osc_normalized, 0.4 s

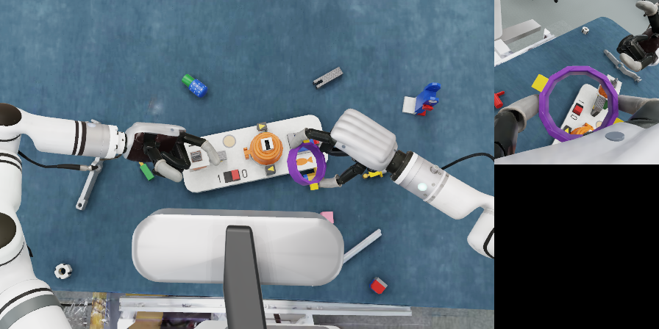R 337 -64 246, -36 80 -48, 76 55 35, 71, tips -4 79 140, -14 140 153, -14 79 81, -30 80 71, -46 83 61. L 326 132 252, -44 -79 43, 37 -60 -71, 82, tips 4 71 141, 17 146 150, 18 80 82, 34 81 71, 54 79 71. Camera 199 41 1120, 15 0 -99, 1 -100 0

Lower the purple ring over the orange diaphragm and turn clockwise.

[0.082, 0.120, 0.098, 0.071, -0.035, 0.177, 0.47, 0.000, 0.000, 0.000, 0.000, 0.000, 0.000, 0.000, 0.000, 0.000, 0.000, 0.000, 0.000, 0.000, 0.000, 0.000, 0.005, -0.127, 0.006, -0.073, 0.297, 0.104, -0.85, 0.000, 0.000, 0.000, 0.000, 0.000, 0.000, 0.000, 0.000, 0.000, 0.000, 0.000, 0.000, 0.000, 0.000, 0.000]
